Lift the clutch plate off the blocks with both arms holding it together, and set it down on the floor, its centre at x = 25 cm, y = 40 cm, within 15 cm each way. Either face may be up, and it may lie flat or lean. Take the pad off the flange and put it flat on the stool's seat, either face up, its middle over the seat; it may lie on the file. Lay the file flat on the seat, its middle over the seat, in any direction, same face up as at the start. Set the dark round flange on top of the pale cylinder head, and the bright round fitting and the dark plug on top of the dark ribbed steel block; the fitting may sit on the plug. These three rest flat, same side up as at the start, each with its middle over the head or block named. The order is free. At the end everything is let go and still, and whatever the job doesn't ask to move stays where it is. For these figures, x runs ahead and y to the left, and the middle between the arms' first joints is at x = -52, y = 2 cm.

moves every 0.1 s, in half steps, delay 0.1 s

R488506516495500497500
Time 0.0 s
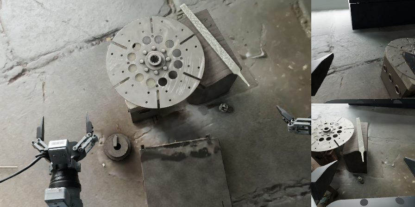C575 R581733321456555571585500553101e633684182 L447734310488523596599502512102e466713147

R474514531491498494500
R456512547491496494500
R452516552487496493500e568524618
R453516556488496491500e581498638
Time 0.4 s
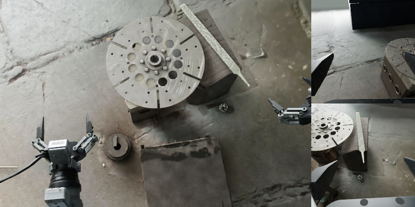C575 R575737330459563566585501553101e641688197 L447734310488523596599502512102e466713147

R456520553488494489460
R454520553488496491460
R458522553486496488460e561434680
R476514531492496492472e537442616
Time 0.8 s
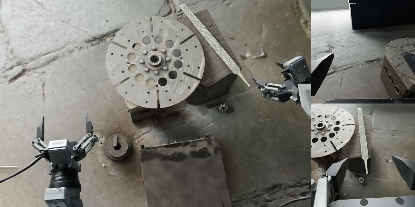C575 R565741340461572558584501555061e654683227 L447734310488523596599502512102e466713147

R479512534494496492484
R465520543488498491493
R460514560488498489500e491460652
R478508538494498492500e494458598
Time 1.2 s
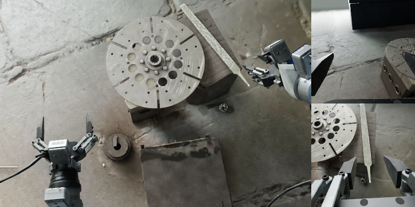C575 R558744348464578551583502556045e657675252 L447734310488523596599502512102e466713147

R482508541494498490500
R464518547486496490500
R458516562484496488500e454452635
R480510549490498489500e466454597
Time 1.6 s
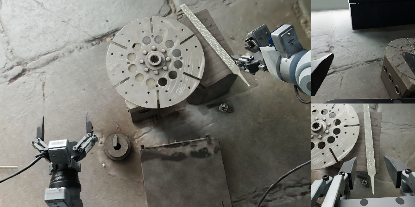C575 R551747355466583544582502558045e652669272 L447734310488523596599502512102e466713147

R479514552491498487500e457450599
R477518552491498487500
R477516544492498490500
R487512538494500492500
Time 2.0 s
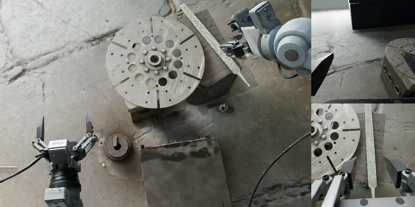C575 R546750363471588537581501559045e644661289 L447734310488523596599502512102e466713147

R489512528495500495500
R494506515
R498510508e485478519
R496514507499500498500e485476521
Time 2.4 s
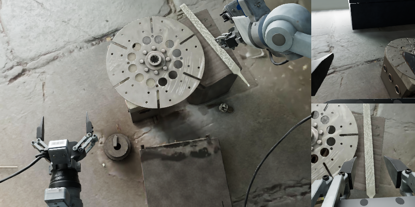C575 R544752367473590536581501559045e639658296 L447734310488523596599502512102e466713147

R496514507
R496512507
R499512506498500500500
R495514503e486478517
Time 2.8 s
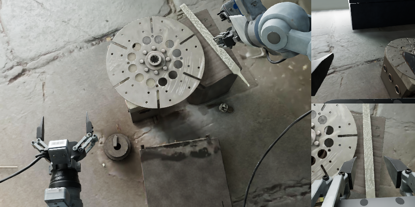C575 R543754368474590535581500559045e637655298 L447734310488523596599502512102e466713147

R497516503e483472520
R501508504
hold
hold
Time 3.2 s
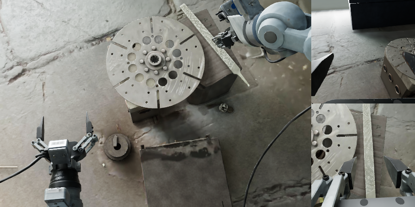C575 R543756369474590534581500559045e634653301 L447734310488523596599502512102e466713147

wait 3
R495524505
R493546511
R496558509
R500552510e471502524
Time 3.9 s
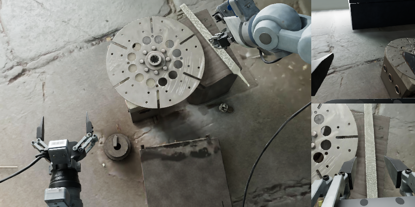C575 R541762371474590534580501559045e632654303 L447734310488523596599502512102e466713147

R498542508e474496522
R502532507
R502526507499500498500
R501516502
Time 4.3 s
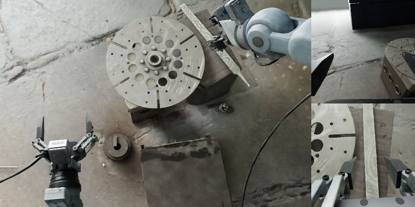C575 R540769372474590534581501559045e628654306 L447734310488523596599502512102e466713147

R502514500
R502516500e487488511
R500518500e485486513
R501514502
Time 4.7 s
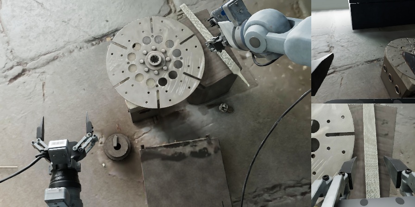C575 R540772372474591533580501559045e625654308 L447734310488523596599502512102e466713147

R501512504
R500514502
R502512499
R502508499500498500460e493490504
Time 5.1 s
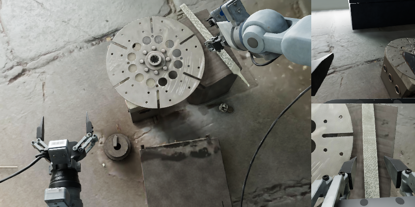C575 R540774373475591534581501559045e624654309 L447734310488523596599502512102e466713147

R502504499500498500460e495490505
R503504497500500498466
R501504496500500500478
R501502496498500500478
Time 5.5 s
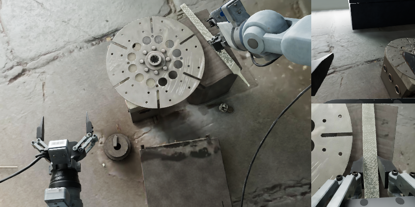C575 R540774373474590534580500560022e623653310 L447734310488523596599502512102e466713147

R501502496498500500478
R502502499
R500502498
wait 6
R501480494
R500456490
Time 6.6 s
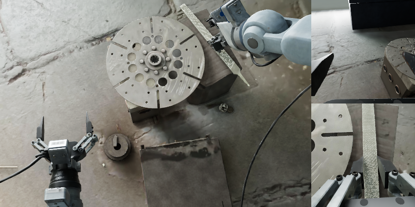C575 R540774372475591533580501560022e624652309 L447734310488523596599502512102e466713147

R495450472502498500490
R489456454503496503490
R485464435501494502490
R490474458
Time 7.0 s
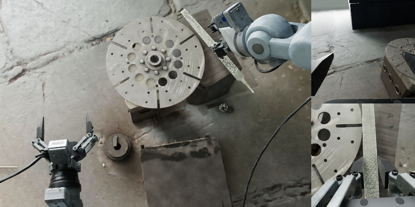C575 R540767363475591532579500561022e628649306 L447734310488523596599502512102e466713147

R488478458
R493480447501498502490e518484486
R488480431501494502490e518486484
R491484454
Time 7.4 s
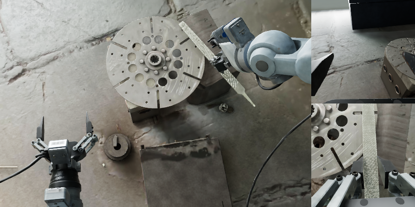C575 R539764351474591532577500563022e632647303 L447734310488523596599502512102e466713147

R489484454
R491482446501498502490
R487484429
R490486456
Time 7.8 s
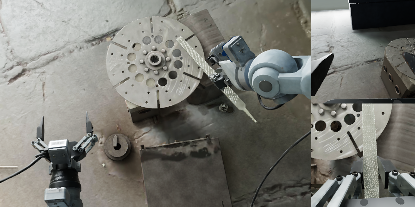C575 R538762340473591531576501565022e635647301 L447734310488523596599502512102e466713147

R489488454502496500490
R492488442
R488490425500496502490
R490492450
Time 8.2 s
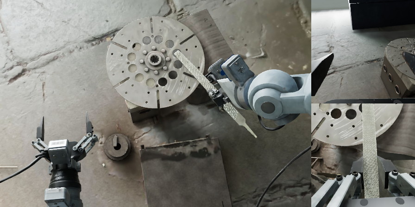C575 R536760328472591531575500566022e636647300 L447734310488523596599502512102e466713147

R491494452501498502490
R491494444502498500490
R488496423500494502490
R488494450e505518495
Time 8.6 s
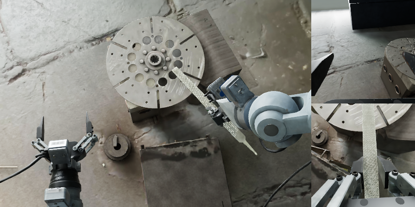C575 R535760317471591531573500568022e637649299 L447734310488523596599502512102e466713147

R490500450e500524498
R489502446502498500490
R483504426
R486500449
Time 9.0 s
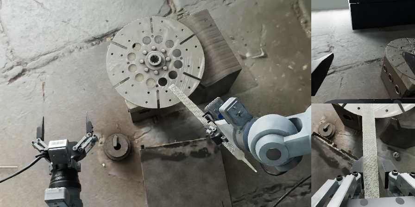C575 R533761305471591531572500569022e635654300 L447734310488523596599502512102e466713147

R487512452500496502490
R486524449501496502490e481544510
R488532431498494500490e477556511
R488518456
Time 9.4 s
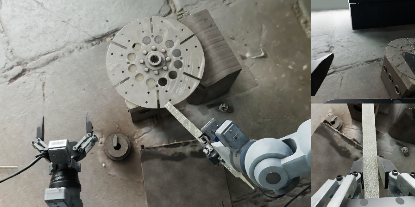C575 R531766294470591529570500572022e631660303 L447734310488523596599502512102e466713147

R488530472
R489550479
R495566470500498500490
R496542483
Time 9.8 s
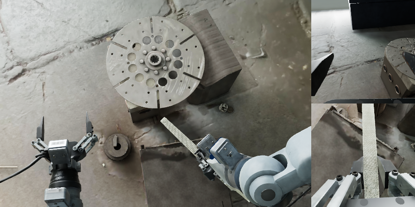C575 R529775287469591529569500573022e627669304 L447734310488523596599502512102e466713147

R499544494e494534492
R496550501e494538490
R498538500
R495522505
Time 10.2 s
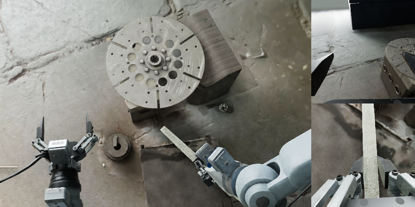C575 R530784285470591528569500573022e624675304 L447734310488523596599502512102e466713147

R492518506
R494510507500500502523
R497502505500500500523
R501500506502500500520
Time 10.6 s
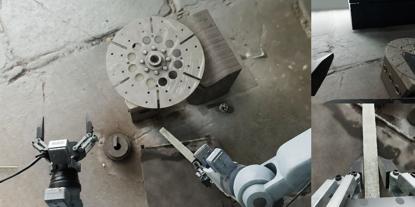C575 R529786286469591528568501573037e623677304 L447734310488523596599502512102e466713147

R499500504502500500507
hold
hold
hold
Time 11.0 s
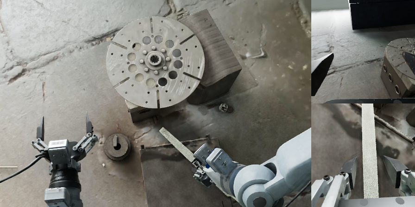C575 R529786286469591529568500573044e624676304 L447734310488523596599502512102e466713147

hold
R502482500
R504466499
R502454499
R500452498
R498468500e519492488
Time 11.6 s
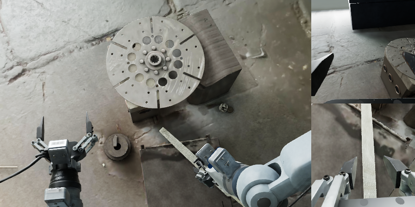C575 R530779285469591528568500573044e626674303 L447734310488523596599502512102e466713147

R498486501e513500489
hold
hold
R500496502
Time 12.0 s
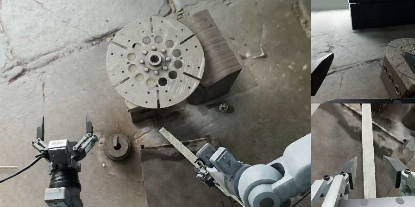C575 R530778285469591529568500573044e628673302 L447734310488523596599502512102e466713147

R500496502
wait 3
R498498510498506508500 L510506500500500492500
R498498518497510514500 L522512501499500485500
R502498527495516521500 L534522502499500477500
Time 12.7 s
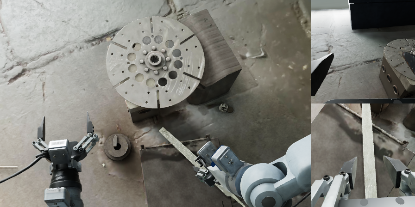C575 R529777287463588529572507570044e633671298 L450735310489524596599494513102e467713147

R502496533493520529500 L543526502501502471500e494498501
R507496539491522529500 L547530501500502467500e486498499
R507496539491522529500 L549532500499502469500
R504496540492522531500e543486453 L551530500500500467500
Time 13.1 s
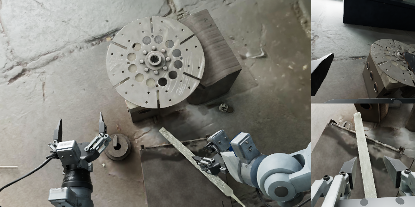C575 R529775294450581529577526559044e641667291 L458740310495525597596474512102e468713148

R507500539492522531500e536492455 L551530500500500465500e500502502
R506500541493522529511 L549530500500502467460e485500501
R504498540493522529511 L550534498499502469460
R504498540492522531508 L551530500500500467464
